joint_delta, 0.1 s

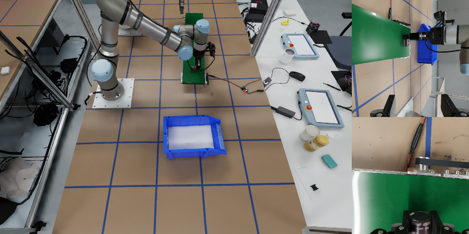R joints 91 -70 105 -125 -90 1, 562 -228 92, 0 0 -100, 0 -100 0, 31. L joints -71 -92 -114 -101 29 42, 467 141 275, 1 -93 -38, 0 -38 93, 60. Camera 422 -1120 991, -1 49 -87, 100 -1 -1

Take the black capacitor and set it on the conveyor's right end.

R500503502496499501470 L500500500500500500501
